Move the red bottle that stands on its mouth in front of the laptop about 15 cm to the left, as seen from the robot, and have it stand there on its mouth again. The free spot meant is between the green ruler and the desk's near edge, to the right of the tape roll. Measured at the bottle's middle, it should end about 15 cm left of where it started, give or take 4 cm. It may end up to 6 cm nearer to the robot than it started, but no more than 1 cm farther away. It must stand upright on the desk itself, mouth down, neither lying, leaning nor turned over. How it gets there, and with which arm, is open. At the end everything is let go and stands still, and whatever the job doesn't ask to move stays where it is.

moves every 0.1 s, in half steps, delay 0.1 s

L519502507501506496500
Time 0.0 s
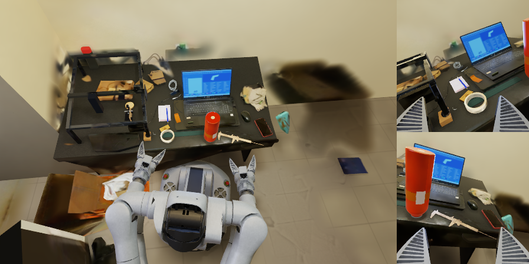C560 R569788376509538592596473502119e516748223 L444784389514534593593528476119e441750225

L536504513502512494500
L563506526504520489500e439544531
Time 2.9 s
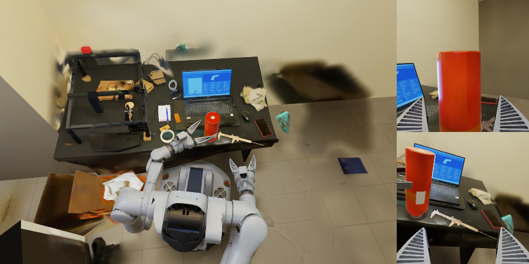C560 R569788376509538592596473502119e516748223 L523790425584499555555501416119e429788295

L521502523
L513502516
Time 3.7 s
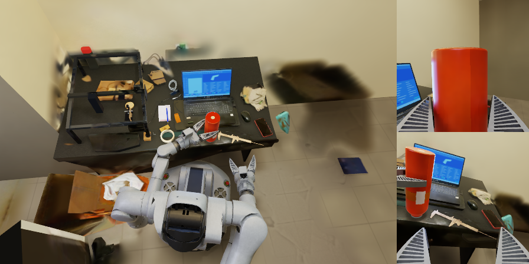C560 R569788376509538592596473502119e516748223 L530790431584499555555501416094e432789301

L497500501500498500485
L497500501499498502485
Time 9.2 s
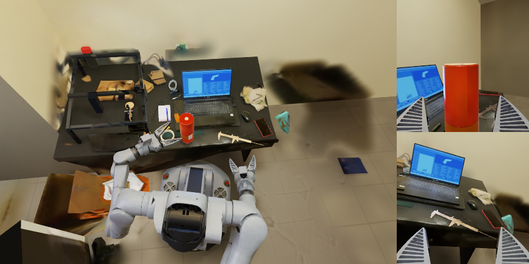C560 R569788376509538592596473502119e516748223 L475784416584500555555501416119e404779282

hold
hold
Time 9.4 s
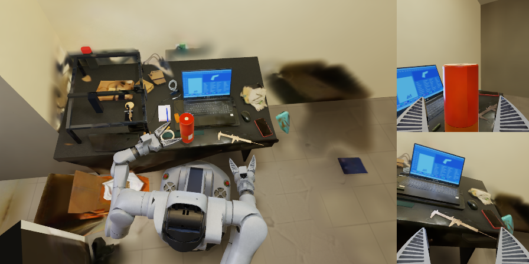C560 R569788376509538592596473502119e516748223 L475783416584500555555501416119e404779282

hold
hold
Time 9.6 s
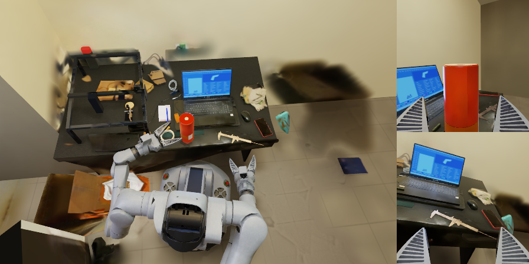C560 R569788376509538592596473502119e516748223 L475783416584500555555501416119e404779282

hold
hold
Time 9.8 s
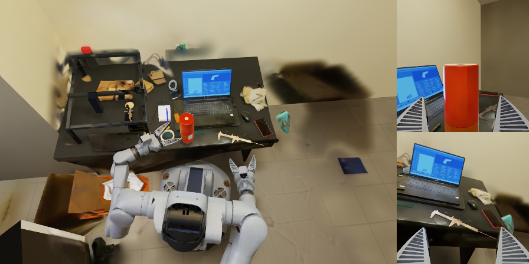C560 R569788376509538592596473502119e516748223 L475783416584500555555501416119e404779282

hold
hold
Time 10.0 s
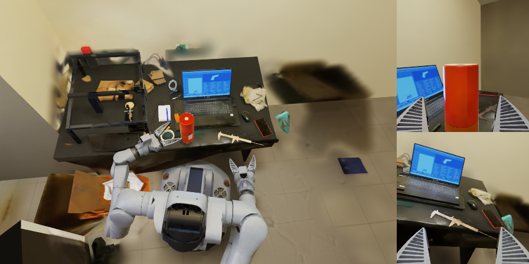C560 R569788376509538592596473502119e516748223 L475783416584500555555501416119e404779282

hold
hold
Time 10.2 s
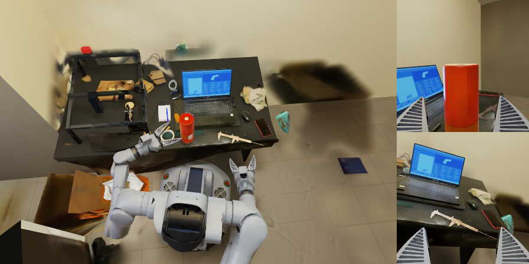C560 R569788376509538592596473502119e516748223 L475783416584500555555501416119e404779282

done
